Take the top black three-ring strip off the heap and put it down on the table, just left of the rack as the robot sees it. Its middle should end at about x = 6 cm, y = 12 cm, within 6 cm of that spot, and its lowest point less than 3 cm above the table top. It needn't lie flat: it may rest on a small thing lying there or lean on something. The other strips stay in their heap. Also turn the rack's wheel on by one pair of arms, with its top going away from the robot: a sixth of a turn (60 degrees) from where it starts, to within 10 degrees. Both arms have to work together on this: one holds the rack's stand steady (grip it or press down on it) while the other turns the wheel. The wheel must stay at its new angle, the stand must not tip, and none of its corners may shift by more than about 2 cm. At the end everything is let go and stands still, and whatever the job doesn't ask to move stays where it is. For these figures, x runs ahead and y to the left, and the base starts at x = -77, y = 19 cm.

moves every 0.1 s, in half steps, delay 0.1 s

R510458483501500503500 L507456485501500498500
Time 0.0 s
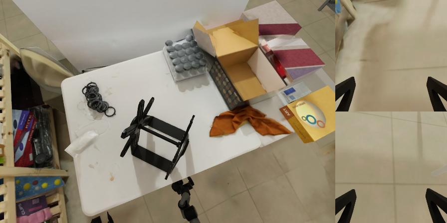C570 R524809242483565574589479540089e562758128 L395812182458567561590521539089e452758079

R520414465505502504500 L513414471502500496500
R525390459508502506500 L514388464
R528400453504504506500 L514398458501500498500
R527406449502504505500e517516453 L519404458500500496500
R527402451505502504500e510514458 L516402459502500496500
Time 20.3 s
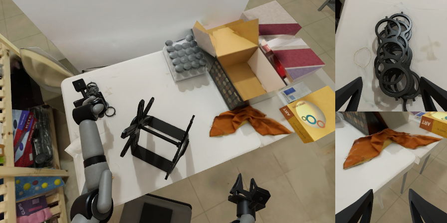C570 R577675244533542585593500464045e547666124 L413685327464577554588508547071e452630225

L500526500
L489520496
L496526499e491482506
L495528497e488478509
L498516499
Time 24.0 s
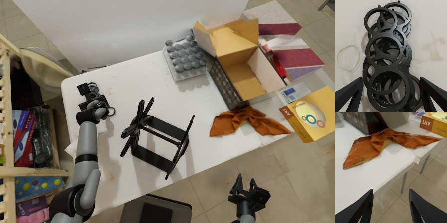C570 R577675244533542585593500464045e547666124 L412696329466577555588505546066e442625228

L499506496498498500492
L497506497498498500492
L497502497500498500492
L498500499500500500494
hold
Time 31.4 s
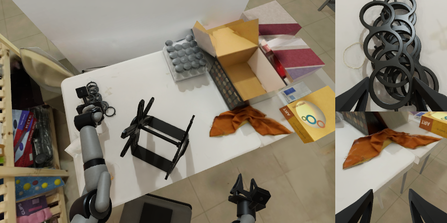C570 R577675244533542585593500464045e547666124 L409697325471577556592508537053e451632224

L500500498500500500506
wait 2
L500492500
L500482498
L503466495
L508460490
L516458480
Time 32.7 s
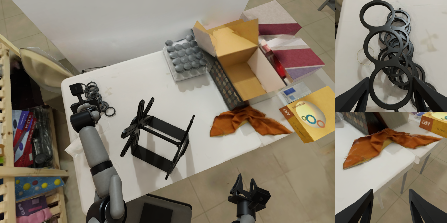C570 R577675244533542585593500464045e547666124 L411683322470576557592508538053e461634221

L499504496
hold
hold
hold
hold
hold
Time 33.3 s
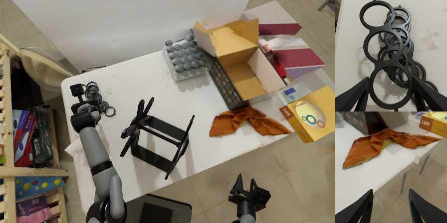C570 R577675244533542585593500464045e547666124 L411684322470577557592508537053e460635221

hold
L496498499e498500500
L481498496502496500500e489508498
L462496495504492501500e480520494
L440492489509490502500e469532491
L425484485511488504500e462540486
L424484481511490504500e453548482
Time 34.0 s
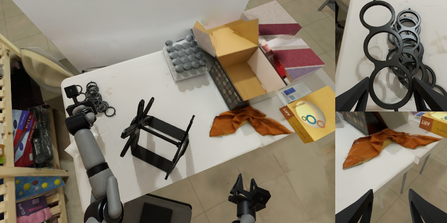C570 R577675244533542585593500464045e547666124 L403683320468574559591506542053e455641219

L430482481511492504500e445552476
L438478480514496505500e441554469
L452476478514502505500e439556461
L474478477512508506500e436554455
L499484478509514504500e433550450
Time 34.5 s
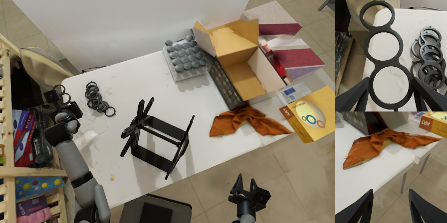C570 R577675244533542585593500464045e547666124 L391678316467566567590503543053e442653211

L523492476505520503500e434546446
L542502470500526502500e435540443
L559510464499530502500e439534440
L572518458496532501500e443528441
L581526452491532498500e448522444
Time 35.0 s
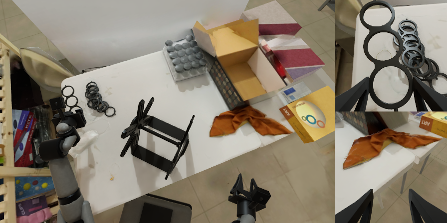C570 R577675244533542585593500464045e547666124 L405678309484565574598502520053e427663198

L580530448489532498500e454516451
L576526447489530498500e461510456
L564526450491524498500e469508462
L549520462493518497500e477504472
L529512477496510499500e486500485
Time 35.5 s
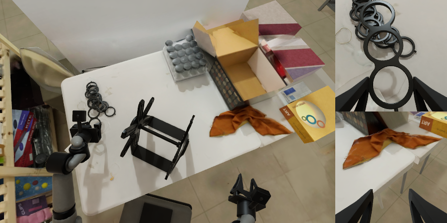C570 R577675244533542585593500464045e547666124 L422685297503571571600500496053e419667188

L512502489e493498496
L503496497
L502494500
L502496500
L502496500
L502496501
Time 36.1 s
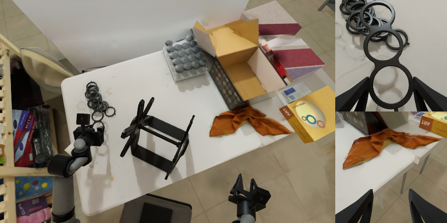C570 R577675244533542585593500464045e547665123 L424686296504571570600499495053e417667186

L500496502
L500496502
L500496502
L500496502
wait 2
R470504493496494501492 L514500472500504500500
R441510485494486501492 L527502447500508500500
R425514477490482500500 L533506429498510500500
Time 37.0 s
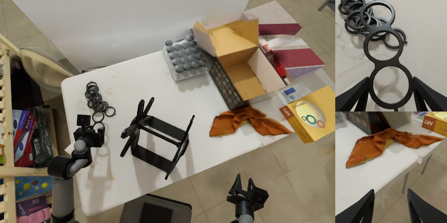C570 R571677244528543586595501469037e548662122 L427686292506571570600500492053e417666182

R455502482491490498500 L519500450498506500500
R453500484494490499493 L520496452498506500500e514472445
R441504483494486499493 L526496445500508500500e514474437
R425514477492482502500 L535502432500510498500
R453504484494488499500 L521504450498506499500
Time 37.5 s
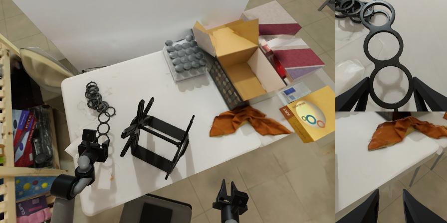C570 R556681239518548586598499480030e549650116 L434687278511572569599499485053e417661167

R454504486494488499493 L517504457498506500500
R439508484494484499493 L522508454500506502500
R428512480494482499500 L529516442500506502500e508478437
R458504485496490499500 L515514458e512486454
R456506486496490499492 L514516470
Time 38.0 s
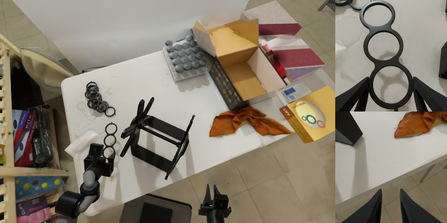C570 R542683235507553585600499493023e552642114 L439691266513573568598501481053e417656155

R445508484494486499492 L520522471
R429514480492482502500 L522530464
R458506487496488499500 L510522471
R456506488495488497494 L506522482
R446506488495486497494 L505526486e520500481
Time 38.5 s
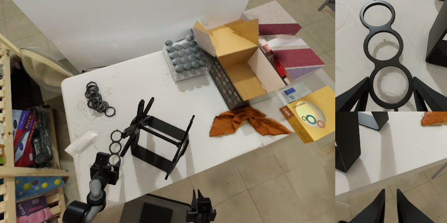C570 R529686232497557582600499504012e553640115 L444694261514571569598500480053e419654148

R434512483494484499500 L508532482e522500478
R458508489496488499500 L507524486
R467504491498490499492 L504518493
R467506491498492499492 L498514499
R465508490496492501500 L500512498
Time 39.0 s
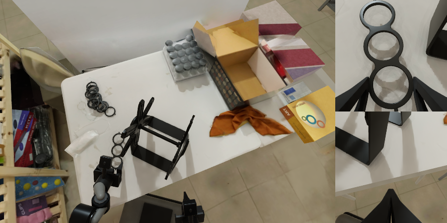C570 R516688228489559580599500514000e553640116 L445700259513571569598501481053e421654146

R476508493496492499500 L500510498
R481506496498494499500e485510495 L501508498
R483506496498494499500e480512492 L500508500
R483504496 L500508500e513504495
R484504493498496500500 L500506500e515504494
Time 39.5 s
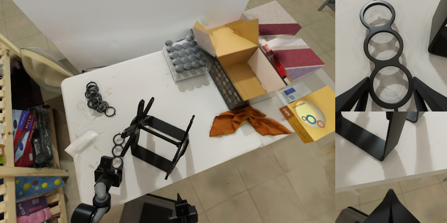C570 R511690227486561578598498519000e551641116 L444701259513571569598501481053e422654146

R482504494 L500506498
R485504495498496500500 L500506498
R489504496 L500506498
R498504499e491506496
Re490506494
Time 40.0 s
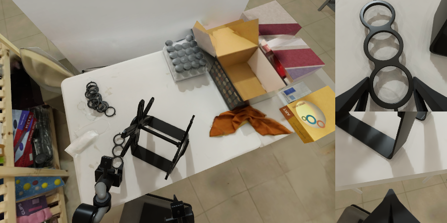C570 R508690226483562577598499521000e550641116 L444702259513571569598501481053e423654145

hold
hold
hold
hold
hold
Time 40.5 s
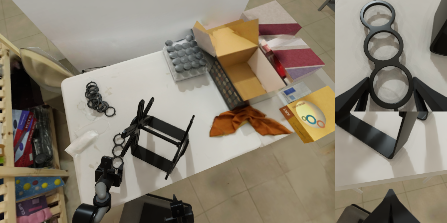C570 R508691226483562577598500521000e549642115 L444703259513571569598501481053e423654145

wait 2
L500502500
L500506500
L500504500500502500514
L500500500500502500507
hold
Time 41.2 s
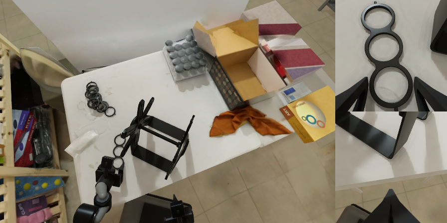C570 R508691226483562577598500521000e549642115 L445704259514571569598500480063e423654145

hold
hold
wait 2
L498498500500500500506
L500496500500500500506
L500472500500500500506
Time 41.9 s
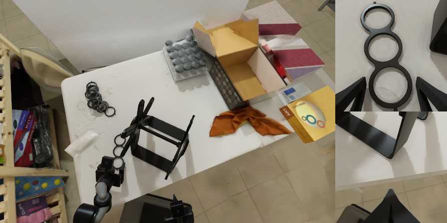C570 R508691226483562577598500521000e549642115 L445704259514571569598500480065e423654145

L500450500
L504432499514500497500
L513432493525502492500
L516438482531504491500
L516440480533504492500
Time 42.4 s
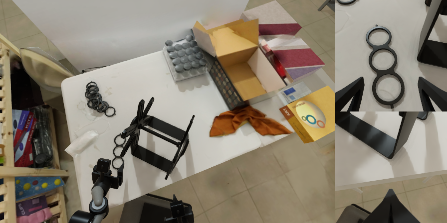C570 R508691226483562577598500521000e548642116 L447690258517560578598500479067e418651142

R487500505 L516440482533504492500
R474504512 L514442482532506497500e361434530
R452510522e444526513 L516446488530506495500
R446510533500498500500e429534521 L518454488523506495500
R434506536 L512458491521502495500
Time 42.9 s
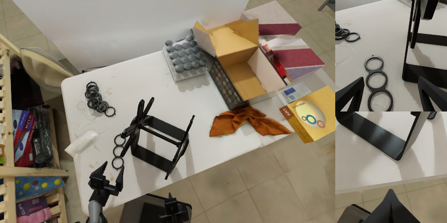C570 R500693229483562576597500522000e541646118 L451676255524535591597499475067e398641141

R439508537 L511452493523504495500
R440504543502500500500e432522534 L511450495523504493500
R445506544e425520530 L510452498521504493500
R448504551 L510446500521506493495
R468504532e478510536 L508464498514506497495e482486512
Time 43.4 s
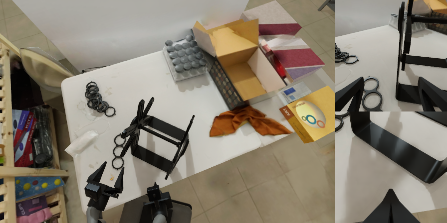C570 R485697239482563575597500523000e526651127 L454663254529514595596499471064e394637141

R494496518e510502526 L504484499506502499494e484490512
R487494534500502498500 L505470503509504496500
R486502526e498502535 L503470503509504496500e493494506
R476500538 L503464505512506497500
R484500555500504500500 L507448511517508494495
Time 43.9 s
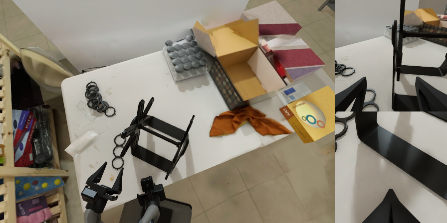C570 R482698245482564575597500523000e522653135 L455659254533507594594499467060e392635143

R490500544e484502547 L506460509513506495495e494496512
R494492553500506500500 L505456513515504494500e511508495
R493500559496506499500 L507448513519506492500
R486504573496508499500 L509442521522508491495
R492498582498508499500 L513446528521508493495e533528502
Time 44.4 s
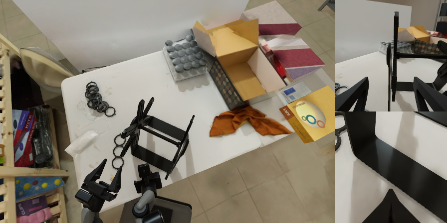C570 R478700258485567573598501519000e517653147 L457647256540491591592499460054e392635145

R495498550e478492548 L507466523514504497500e532526497
R496496544500504500500 L505472519511502495500
R496510528 L515472536509502496500
R497524513 L525460554511500495500e540534538
R499516502 L527464562512498497500e552540539
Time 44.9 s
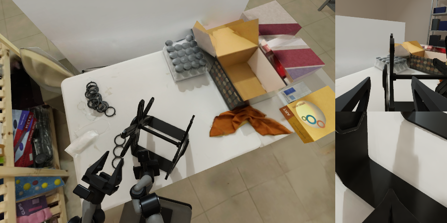C570 R477703267487568572599501516000e512652156 L461639264542480588590500457050e397640149

R501516498 L521476555507498496500
R501514494 L517484545
R503514493 L510486526e533518511
R503512493 L509488521504500499495e538518503
R502512491 L507492521503498497495
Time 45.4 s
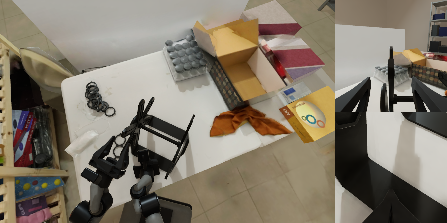C570 R477703267488566574599501516000e512652157 L465636273542476588590500457047e406647156

R502514489 L507496523
R504514489 L509488521
R503516487 L507488519504500499500e525510509
R501516487 L508492517e528512506
R501516487 L506494517
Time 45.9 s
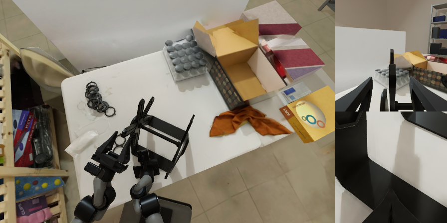C570 R477703267488566574599501516000e512652156 L467636277541474587590500457046e410649157

R503518485 L506492515
R501518485 L507494511
R501518485 L503496505
R501518485 L503498503
R501518485 L502498501
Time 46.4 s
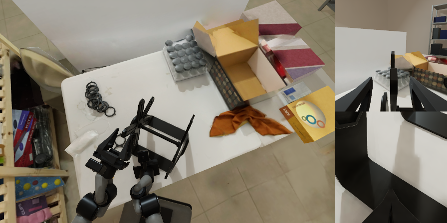C570 R477703267488565575599501516000e512652156 L467635278541474588591500458046e412650158

R501518485 L502496501
R501516485 L502496501
R501516487 L500496502
R501516487 L500496502
R501516485
R501518487
R501516487
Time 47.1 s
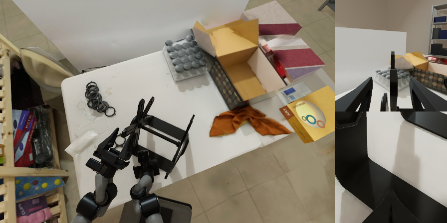C570 R477703267488565575599501516000e512652156 L467635279541474587591500458045e413650159

R501516487
R501518485496500499505 L502498500501500498495
R500520484 L502498500501500498495
R500522484 L502496500502500500490
R498522482493500497500e508498498 L501494498502500500490e511502495
R498524482493500497500 L501494498501498498490e515504494
R500524482493498497500 L500498500501498498490
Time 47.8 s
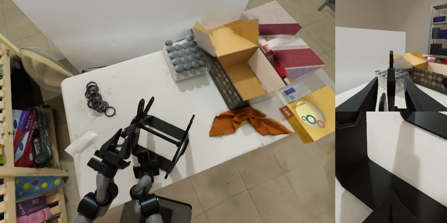C570 R477703267489565575599500515000e512652156 L468635279541473587590500457029e413650159

R500524482494498499500 L498500499501498498490
R500524482494498499500 L500498498500500500490
R502524481494498499500 L500500498500500500490
R502524483493498497500 L501498506491500504491e506502499
R502524483493498497500 L506494515483498506493e506500507
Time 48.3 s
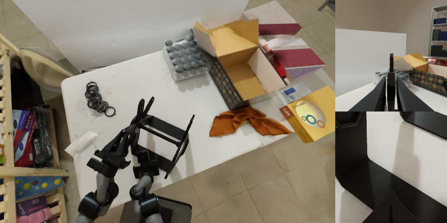C570 R477703267489564576599500515000e513652156 L469636280541476588591500458009e414650160

R502524483493498497500 L509484522476500510495
R502524483493498497500 L513482530470500513495
R502524481493498497500 L514482534469500516495
R500524482493498497500 L516480533470500513505
R500524482493498497500 L516482535470500513500e524498566
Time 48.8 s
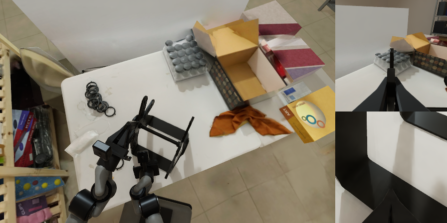C570 R477703267489564576599500515000e513652156 L471634286542505591591500458008e415650168

R500524482493498497500 L518484535470500513500e535496572
R500524482494498499500 L517488537470500513500
R500524482494498499500 L517492537468500514500
R500524482493498497500 L517496537468500514500
R500524482493498497500 L516498535468500514500
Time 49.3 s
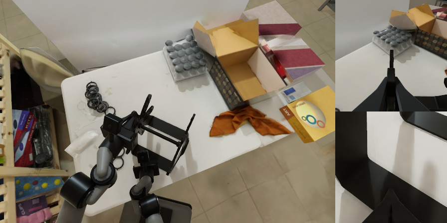C570 R477703267489564576599500515000e513652156 L476633295539539584591500458008e423647187

R500524482494498499500 L509496522483500508500e543488545
R500524482493498497500 L509498521485500508500e543488535
R500524482491498498500 L509504521481498508500
R500524482491498498500 L511502520479500509500
R500524482491498498500 L507498513489500505500
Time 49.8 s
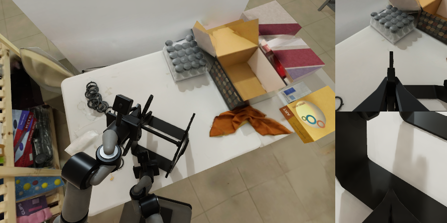C570 R477703267489564576599500515000e513652156 L478635299535554576591500458008e431642198

R500524482494500499500 L507498511492500502500
R500524482494500499500 L507504511489500505500
R500524482494498499500 L508504515487500505500
R500524482494498499500 L508504515487500505500
R500524482493498497500 L505502513487500505500
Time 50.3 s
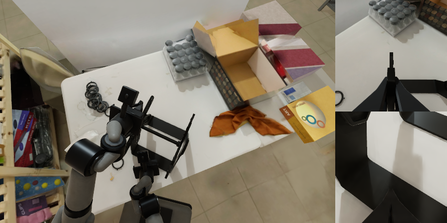C570 R477703267489564576599500515000e513652156 L479636302533562571591500458008e434639204

R500524482491498498500 L504500507493500504500
R500524482492498500500 L503498503
R500524482492498500500
R500524482494498499500
R500524482494498499500
R500524482492498500500
R500524482491498498500
R500524482492500500500
R500524482494500499500 L498498500500500500521
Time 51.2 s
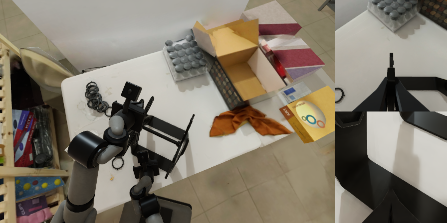C570 R477703267489564576599500515000e513652156 L479637302532565569591500458008e435637207

R500524482494498499500 L500498500500500500521
R500524482492498500500 L500496500500500500536
R500524482491498498500 L500496500500500498524
R499500480494496499500 L500474500511500493514
R499476478494494499500 L500452498520500489500
